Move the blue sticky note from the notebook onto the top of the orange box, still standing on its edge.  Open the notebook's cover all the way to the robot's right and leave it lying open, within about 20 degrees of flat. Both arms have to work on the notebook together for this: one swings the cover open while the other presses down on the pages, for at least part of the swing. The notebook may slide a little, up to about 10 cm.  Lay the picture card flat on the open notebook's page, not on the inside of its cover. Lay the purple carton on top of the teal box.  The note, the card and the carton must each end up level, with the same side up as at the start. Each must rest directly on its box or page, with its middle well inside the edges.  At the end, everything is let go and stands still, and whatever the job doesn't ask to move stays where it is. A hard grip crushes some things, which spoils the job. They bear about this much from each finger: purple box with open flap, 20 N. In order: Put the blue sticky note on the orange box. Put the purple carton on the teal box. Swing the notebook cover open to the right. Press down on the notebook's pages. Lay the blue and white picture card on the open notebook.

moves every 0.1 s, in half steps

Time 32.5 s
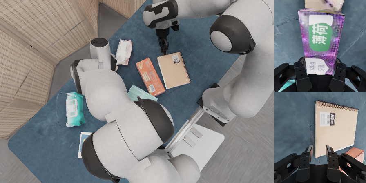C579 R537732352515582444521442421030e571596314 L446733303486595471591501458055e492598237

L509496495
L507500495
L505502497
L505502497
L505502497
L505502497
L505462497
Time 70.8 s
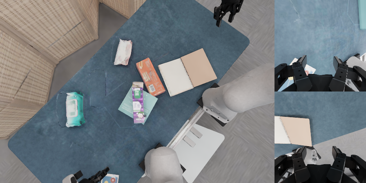C579 R609686370519587454593500537059e613577294 L453724184546584530570445546060e499579185

hold
hold
L515512472
L529522448
L536526439
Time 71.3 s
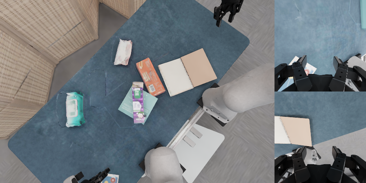C579 R609686370519587454593500537059e613577294 L454725181544584531569446548060e499579184

L543532424
L546538416
L538536425500506498500
L527546444501506496500
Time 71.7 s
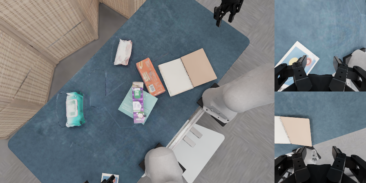C579 R609686370519587454593500537059e613577294 L460728172543585531570447549060e499580182

L516556462501506496500
L510560475501508494500
L507562483501508494500
L507554481501508494500
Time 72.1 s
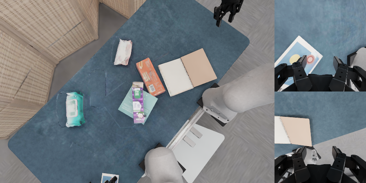C579 R609686370519587454593500537059e613577294 L462733169543585531570447549060e495581180

L505546481501506494500
L508534473503506496500
L511524467503506496500
L515518458503504496500
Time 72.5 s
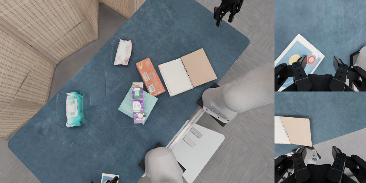C579 R609686370519587454593500537059e613577294 L463736168543585531570447548060e493582179

L522518449
L529518444501506496500
L534518443501506496500
L537518443501506496500
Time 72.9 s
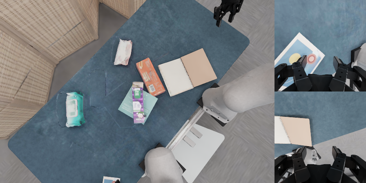C579 R609686370519587454593500537059e613577294 L466736163542585532570447548060e493582178

L539518444499508494500
L539518446499508494500
L541518446499508494500
L541518446501508496500
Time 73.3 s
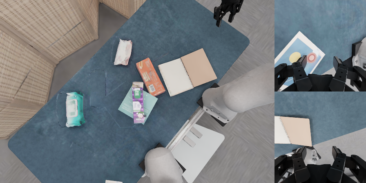C579 R609686370519587454593500537059e613577294 L469736158543585531570447548060e494582176

L541518446501508496500
L536518455501506496500
L528518466499506496500
L520490475499508496500
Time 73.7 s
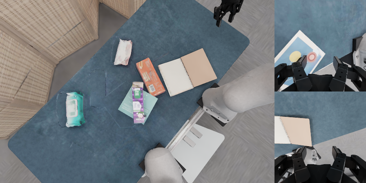C579 R609686370519587454593500537059e613577294 L472736154542585532570447548060e495582175

L515462480499508494500
L512430486499508496500
L506402491499504496500
L496380497
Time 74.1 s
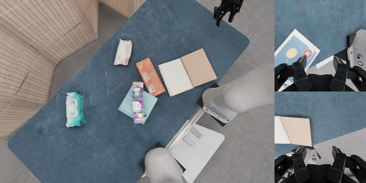C579 R609686370519587454593500537059e613577294 L473729154545584532570445547060e502580177

L494370501
L496402497
L499440494
L503474492
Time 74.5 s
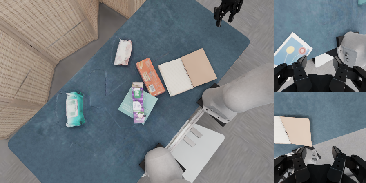C579 R609686370519587454593500537059e613577294 L471715155543585532570447547060e515576182

L509496491499504494500
L511504492499504492500
L511504492499504492500
L510504489499504492500
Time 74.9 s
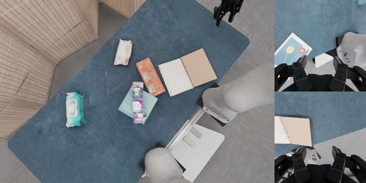C579 R609686370519587454593500537059e613577294 L472714155542585532571447547060e517576182

L508504489499504494500
L508504489499504494500
L508504489499504494500
L508504489499504494500
L508504489499504494500
L508502491499504494500
L503502492499504494500
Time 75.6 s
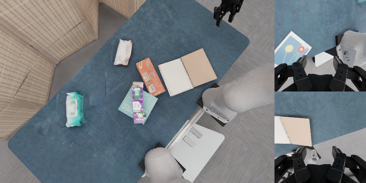C579 R609686370519587454593500537059e613577294 L473714154543585531571447547060e517576182

L501504494
L499504496
L499504496
L499504496
L499504494
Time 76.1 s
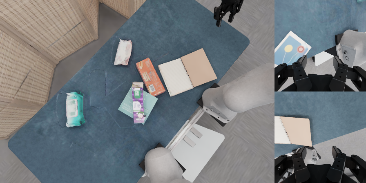C579 R609686370519587454593500537059e613577294 L473714155544584530571446546060e517576182

L499502494
L497502493
L495500493
L495498493
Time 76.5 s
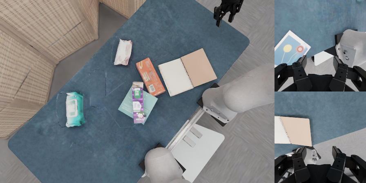C579 R609686370519587454593500537059e613577294 L473715155545584530570446546060e516576181

L493498493
L493498493
L493498491500496498500e488502496
L493498481501486496500e479504491
L493500467503470492500e466506482
L494502448506454491500e450510470
L492508434510436489500e437518453
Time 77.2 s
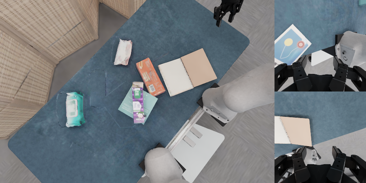C579 R609686370519587454593500537059e613577294 L474714150544583535562444555060e514577179

L490514425516422488500e430524434
L487520417520412489500e427532413
L484524410524406490500e436542393
L478530407530404493500e451550375
